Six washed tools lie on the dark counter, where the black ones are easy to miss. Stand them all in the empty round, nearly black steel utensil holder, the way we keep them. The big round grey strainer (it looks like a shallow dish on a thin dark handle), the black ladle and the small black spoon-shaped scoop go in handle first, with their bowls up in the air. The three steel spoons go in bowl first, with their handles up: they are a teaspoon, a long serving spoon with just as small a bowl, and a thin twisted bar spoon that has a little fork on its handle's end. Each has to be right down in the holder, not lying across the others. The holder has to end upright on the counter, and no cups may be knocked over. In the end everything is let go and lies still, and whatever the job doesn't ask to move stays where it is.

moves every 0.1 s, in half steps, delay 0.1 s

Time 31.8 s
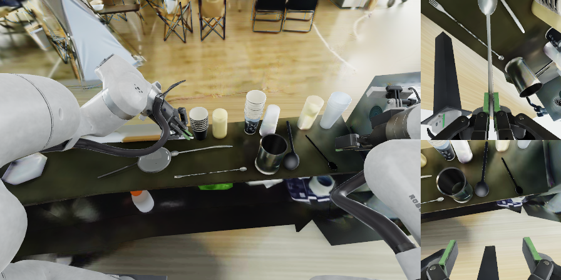C552 R596619332502589545600500494091e574573184 L484650369554584496549472582008e428547262

L587480534495492486492
L591480534495492486492
L593478536493492485492
L605474537493490483492
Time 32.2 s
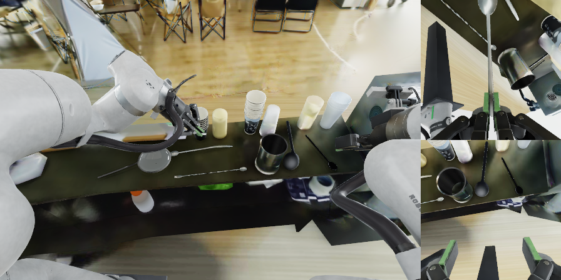C552 R596619332502589545600500494091e574573184 L494646370557582495546473584008e430547264

L589480536495492486492
L591482536495492486492
L595482536493490485492
L605478537493488483492
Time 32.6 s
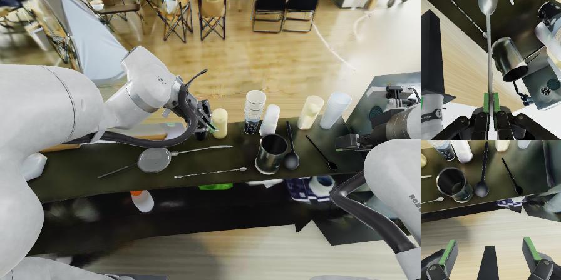C552 R596619332502589545600500494091e574573184 L506642371561579494542474587008e432548267

L591484538495490486492
L593484538495490484492
L597484540493488483492
L607482541494486481492
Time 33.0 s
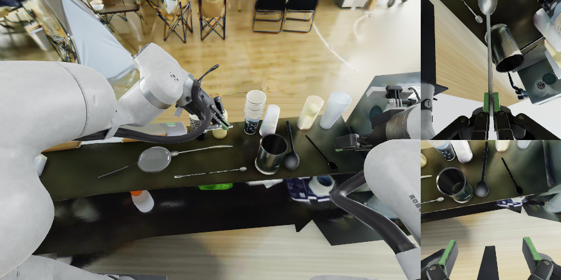C552 R596619332502589545600500494091e574573184 L518639371565575492539476589008e434549270

L593486542495488486492
L597488540495488486492
L601486541493488483492
L611484542492486481492
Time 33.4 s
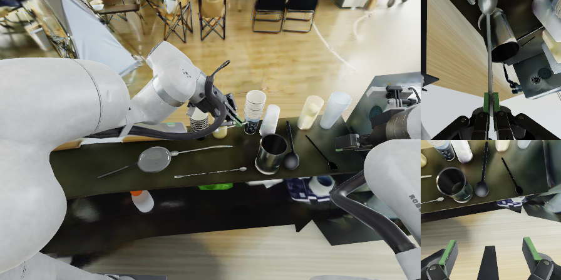C552 R596619332502589545600500494091e574573184 L529636371569572491535479591008e436550273

L593488540493488483492
L595490540493486483492
L599490541492486481492
L611488540490484479492
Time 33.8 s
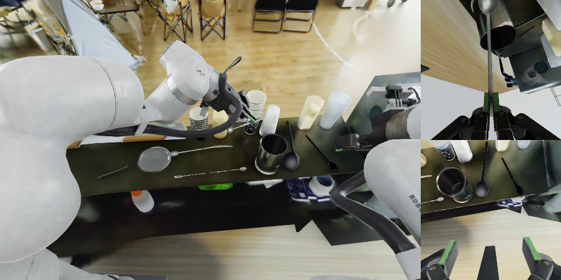C552 R596619332502589545600500494091e574573184 L541633372573567490530481593008e439552277

L593492538492486481492
L597494538490486481492
L601496539488484479492
L605496539486484477492
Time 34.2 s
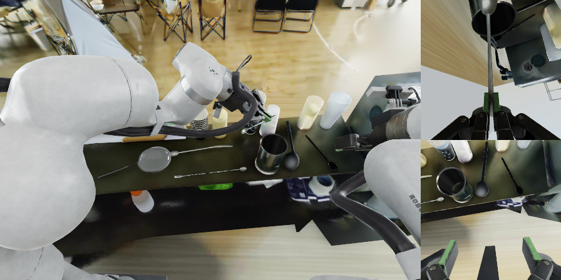C552 R596619332502589545600500494091e574573184 L553631372578562489526485596008e442554281

L593498538488484479492
L583510537489486483492
L571516538491486485492
L563518537491488485492
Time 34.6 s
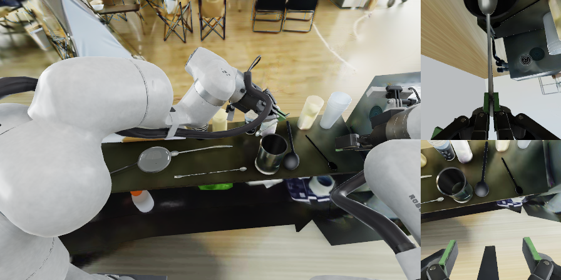C552 R596619332502589545600500494091e574573184 L562630372582556488522489597008e445556285

L557518537493488485492
L551518536495488488492
L545516536495488490492
L541514534497490490492
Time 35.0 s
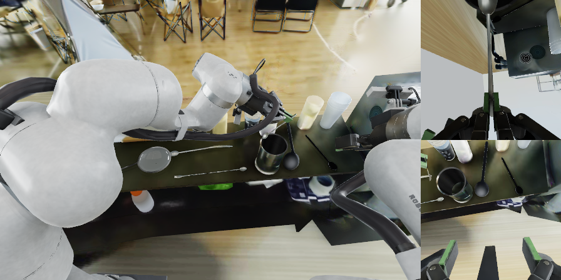C552 R596619332502589545600500494091e574573184 L569632372584553487520493598008e448559288

L539512533497490490492
L537512533497490490492
L535514533497488490492
L529512535499490492492
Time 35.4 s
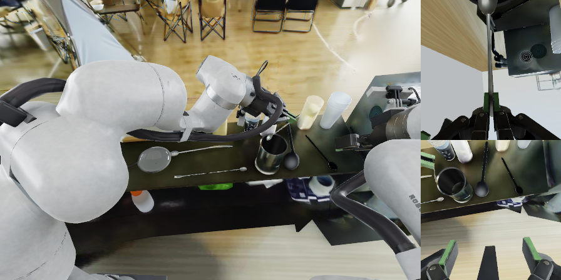C552 R596619332502589545600500494091e574573184 L572633372585551486519494598008e449560290

L525510534501490492492
L521508534501490494492
L517508534501490494492
L517508532501490494492
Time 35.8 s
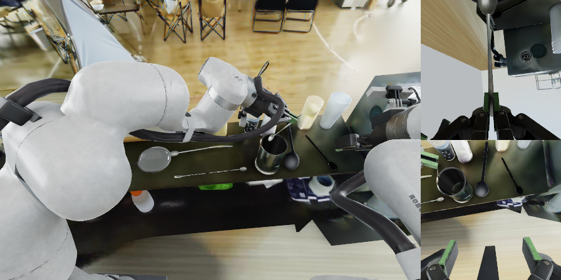C552 R596619332502589545600500494091e574573184 L573633372585550486519495598008e450561291

L517508532501490494492
L517508532501490494492
L517508532501490494492
L517508532501490494492
L514508525501494494492
L510506519
L505504512
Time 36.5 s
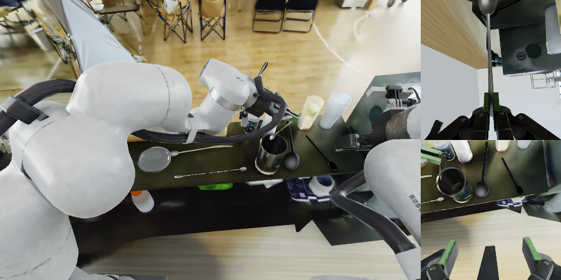C552 R596619332502589545600500494091e574573184 L574634375587549489515496599008e450562292

L501500508
L500498504
L500496502
hold
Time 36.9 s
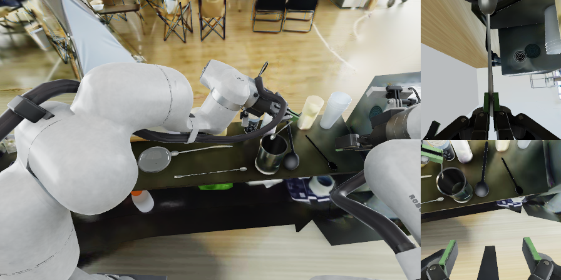C552 R596619332502589545600500494091e574573184 L575634376587548489515496599008e451563293

hold
hold
hold
hold
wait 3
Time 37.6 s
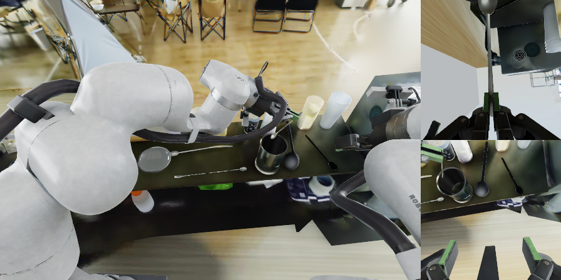C552 R596619332502589545600500494091e574573184 L575634376587548490515494599008e451563293

hold
hold
L494532501
L492562501
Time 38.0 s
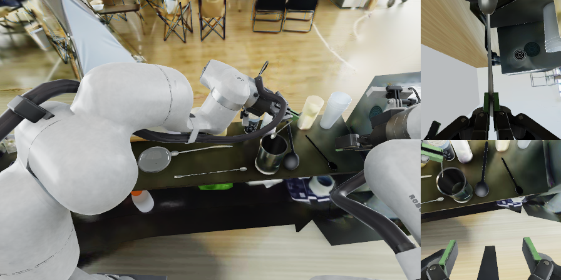C552 R596619332502589545600500494091e574573184 L575634376587548490515494599008e451563293

L494560499
L492576499
L494580497
L492590497
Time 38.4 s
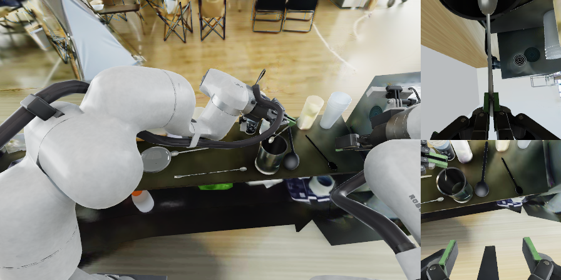C552 R596619332502589545600500494091e574573184 L574645377587548490515494599008e452565296

L492572497
L492576497
L492578499
L492582499
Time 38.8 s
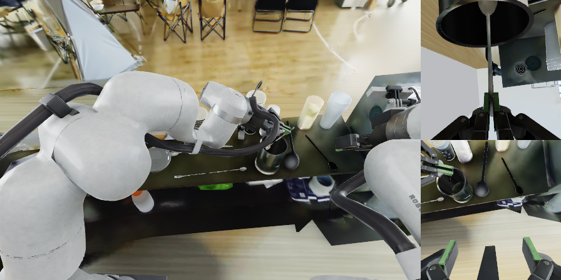C552 R596619332502589545600500494091e574573184 L573656377587548490515494599008e453569300

L494564497
L494558497
L496548498
L498542500
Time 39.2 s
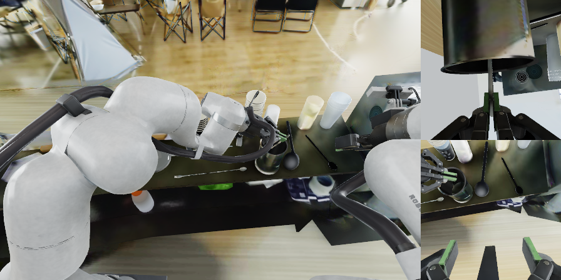C552 R596619332502589545600500494091e574573184 L572667377587548490515494599008e454573303

L498538500
L500530500
L500524500
L502520502
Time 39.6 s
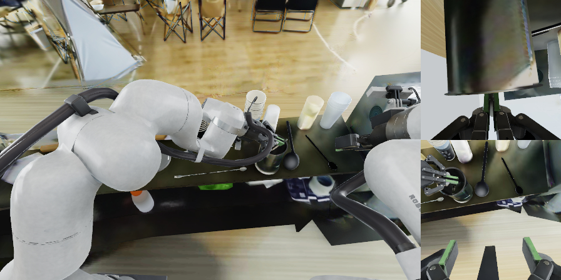C552 R596619332502589545600500494091e574573184 L571672377587548490515494599008e455575305

L502518502
L502518502
L502516504
L504516504
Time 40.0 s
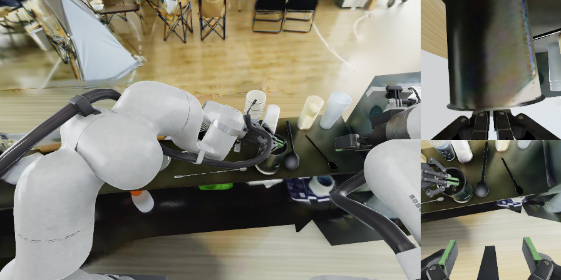C552 R596619332502589545600500494091e574573184 L571675376587548490515494599008e455576306

L504510504
L504506504
L506502504
L506498504
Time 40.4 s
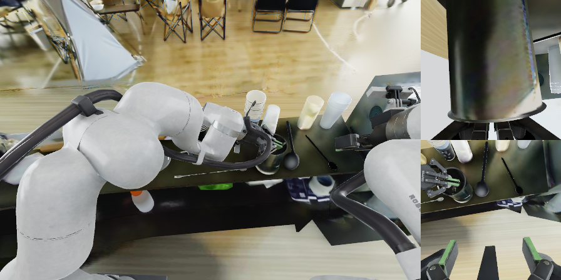C552 R596619332502589545600500494091e574573184 L571677377587548490515494599008e455577307

L506498504
L504498502
L504500502
L504500502
L504500502
L504500502
L504500502
L504500502
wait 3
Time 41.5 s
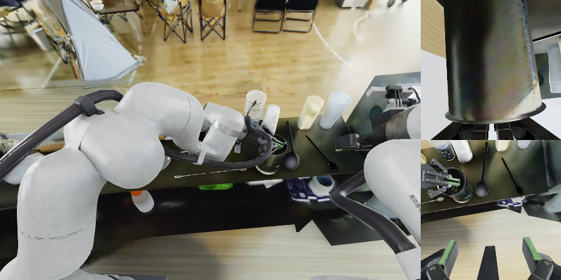C552 R596619332502589545600500494091e574573184 L572676377587548490515494599008e456577307

hold
hold
hold
R498514526498500500460 L498498500500500500518
R498528552496502500460 L498498500500500500518
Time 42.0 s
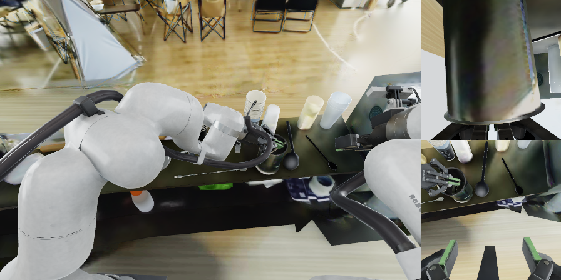C552 R596619332502589545600500494088e574571186 L572676377587548490515494599008e456577307

R495542578494502501460 L496498500500500500517
R494540574494502501460 L496498500500500500508
R493548580490504503470 L496496500
R491550584488504503480 L494494499
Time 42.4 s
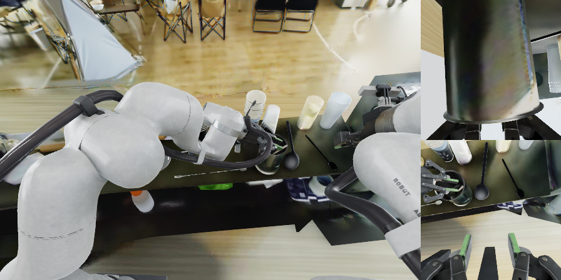C552 R596625340502590543600500494045e576564194 L571676377587548490515494599026e455577307

R490554590486506503491 L492492499
R489546577488504503500 L492492497
R489550579490506503500 L476476500
R489554579490506503500 L458458502
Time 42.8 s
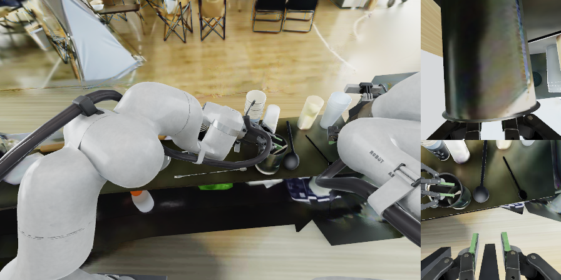C552 R596632348503592538600500493036e577556206 L571676378587548490514494599026e455577307

R489562583490506505500 L441442505
R488550571492504505500 L442444497
R488556573492506503500 L429444486
R488558575490506503500 L417444479496504504500
